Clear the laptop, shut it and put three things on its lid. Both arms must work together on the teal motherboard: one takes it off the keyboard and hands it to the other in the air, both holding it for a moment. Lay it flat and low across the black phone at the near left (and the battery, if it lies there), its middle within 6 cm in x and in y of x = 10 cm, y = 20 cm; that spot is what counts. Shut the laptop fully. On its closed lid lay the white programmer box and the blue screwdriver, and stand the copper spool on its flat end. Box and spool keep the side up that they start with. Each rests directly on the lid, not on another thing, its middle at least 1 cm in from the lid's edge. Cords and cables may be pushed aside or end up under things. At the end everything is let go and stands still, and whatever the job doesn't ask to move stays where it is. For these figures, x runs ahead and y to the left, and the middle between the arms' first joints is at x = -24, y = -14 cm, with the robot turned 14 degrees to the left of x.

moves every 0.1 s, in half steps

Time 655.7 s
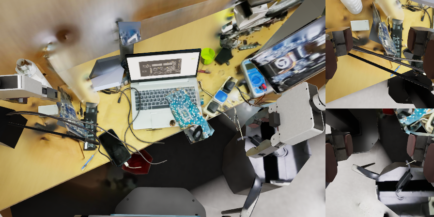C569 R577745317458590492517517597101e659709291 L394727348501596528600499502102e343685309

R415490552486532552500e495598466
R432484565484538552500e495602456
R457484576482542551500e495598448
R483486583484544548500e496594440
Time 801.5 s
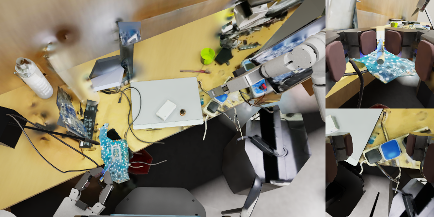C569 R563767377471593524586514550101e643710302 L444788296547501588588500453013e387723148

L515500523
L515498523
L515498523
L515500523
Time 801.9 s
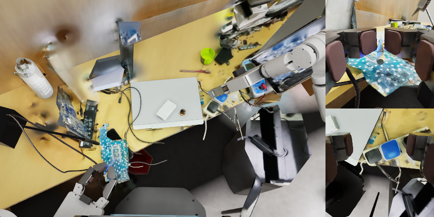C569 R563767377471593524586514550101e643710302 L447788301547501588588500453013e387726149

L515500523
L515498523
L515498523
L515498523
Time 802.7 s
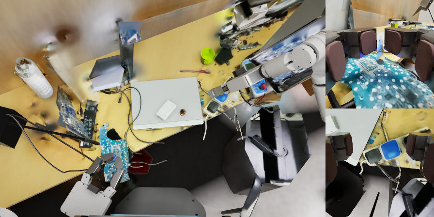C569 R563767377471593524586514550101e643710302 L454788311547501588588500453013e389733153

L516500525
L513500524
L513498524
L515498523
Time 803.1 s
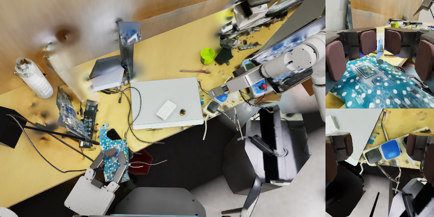C569 R563767377471593524586514550101e643710302 L457789316547501588588500453013e389737155

L516500525
L514500526
L513498524e487520515
L515498523e485520515
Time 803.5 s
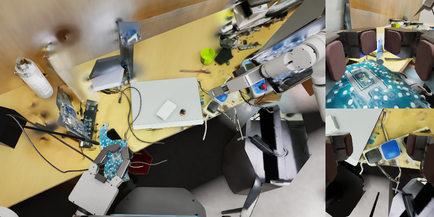C569 R563767377471593524586514550101e643710302 L460789321547501588588499453013e389741158

L515500523
L516500525
L516500525500498500500
L513500524
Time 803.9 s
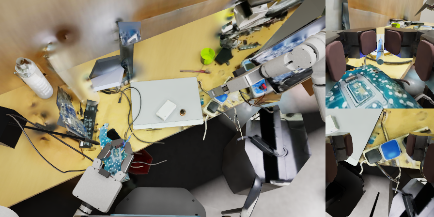C569 R563767377471593524586514550101e643710302 L463789326547501589589500453013e388745162

L513500524498500500500e483520518
L516500525e478522521
L517498523
L513500524498500500500
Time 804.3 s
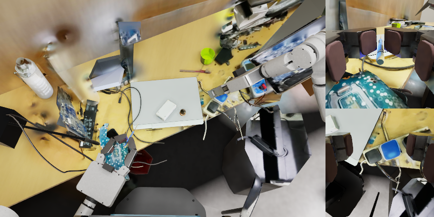C569 R563767377471593524586514550101e643710302 L466789331546502589589499454013e386749166

L514500526
L516502525
L514500526498500502500
L514500526e479522527
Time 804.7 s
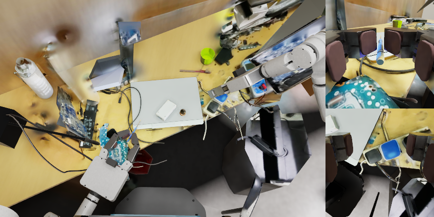C569 R563767377471593524586514550101e643710302 L469790336546504589589499454013e384754170

L513502524
L516502525498500500500
L513502524
L515500523498500502500
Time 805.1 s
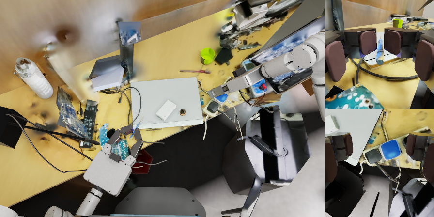C569 R563767377471593524586514550101e643710302 L472791341546506589589499454013e381758176

L514500526e470524541
L516500525498502502500
L514502526
L513500524498500500500e487520537
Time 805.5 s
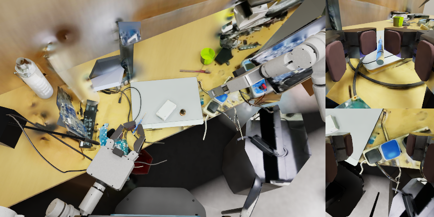C569 R563767377471593524586514550101e643710302 L475792346546508588588500453013e374763185

L513502524496498501500
L514502526
L513500524498500500500e481520547
L509500514e479514535
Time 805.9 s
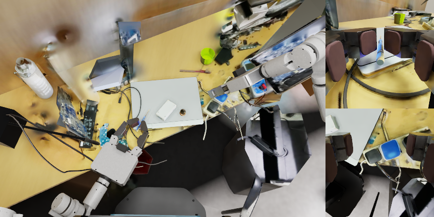C569 R563767377471593524586514550101e643710302 L478794351546511588589498454013e372767193

L511496512500502502500
L508502519
L508500519498500502500e503510522
L508498517
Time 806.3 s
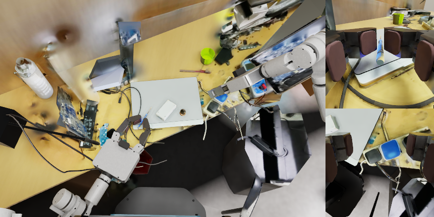C569 R563767377471593524586514550101e643710302 L480793353547512588588500453013e370769198

L504502518
L505502515498500500500
L504500511
L506498509
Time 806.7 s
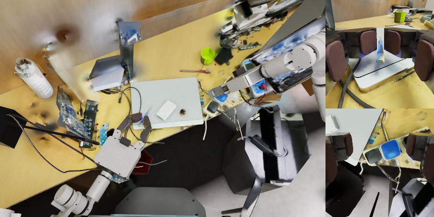C569 R563767377471593524586514550101e643710302 L481794356546513588588499453013e370770202

L504502509
L504500509498500500500
L502502508
L502502508e510502500
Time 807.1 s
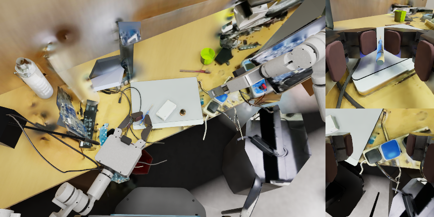C569 R563767377471593524586514550101e643710302 L482795358547514587588499453013e370771205

L504500507e514502497
L500500508
L501500506498498500500
L501500506
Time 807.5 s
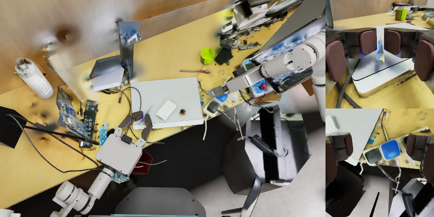C569 R563767377471593524586514550101e643710302 L481796359546516588589499454013e371772205

L503498505
L501500506
L501500506
L503500505
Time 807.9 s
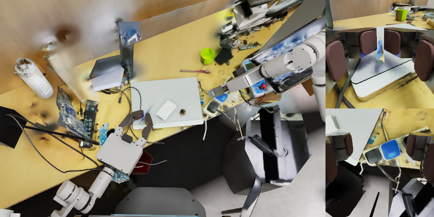C569 R563767377471593524586514550101e643710302 L482796360546516588589499454013e372772206

L503500505
L501500506498500502500
L501500506
L501498506
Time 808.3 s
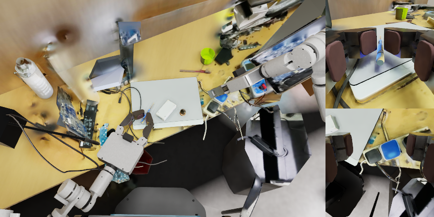C569 R563767377471593524586514550101e643710302 L483796360546517587589500454013e371773208

L501500506
hold
hold
hold
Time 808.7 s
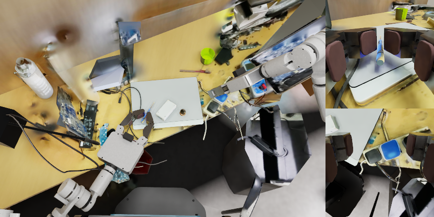C569 R563767377471593524586514550101e643710302 L483796361546517587589500454013e371773209

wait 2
L500502502
L498504502
L497504505
L499504504
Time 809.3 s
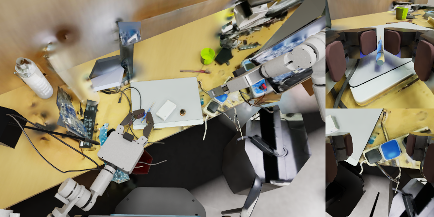C569 R563767377471593524586514550101e643710302 L483797361546517587589500454013e372773209

L499504504
L498504502
L500504502
L500504502
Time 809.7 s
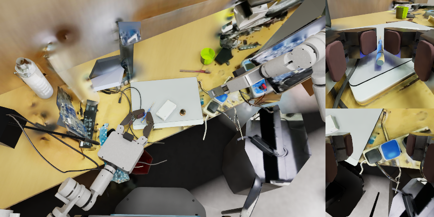C569 R563767377471593524586514550101e643710302 L483798362546517587589500454013e372773209

L498504502
L498504502
L498504502
L500504502
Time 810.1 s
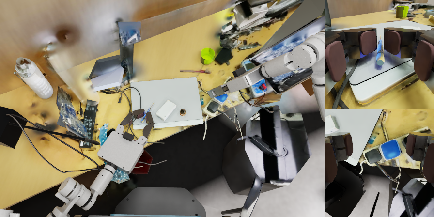C569 R563767377471593524586514550101e643710302 L483799362546517587589500453013e372773209

hold
L500504502
L500504500
L500504500
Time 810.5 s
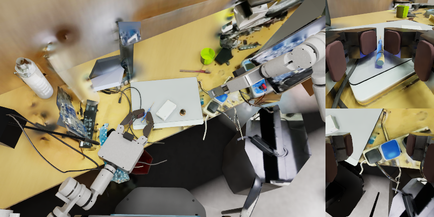C569 R563767377471593524586514550101e643710302 L483799362546517587589500453013e372773209

hold
L498502500500500500517
L500500500500500500517
L500500500500500500505
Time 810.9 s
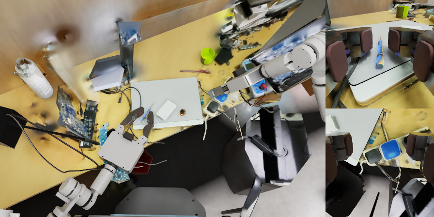C569 R563767377471593524586514550101e643710302 L483799362546516587588500453031e372773209

hold
hold
hold
hold
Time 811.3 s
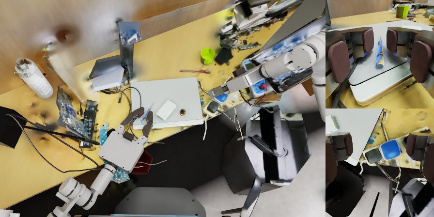C569 R563767377471593524586514550101e643710302 L483799362546516587589500453030e372773209

hold
hold
L500500500500500498505
hold
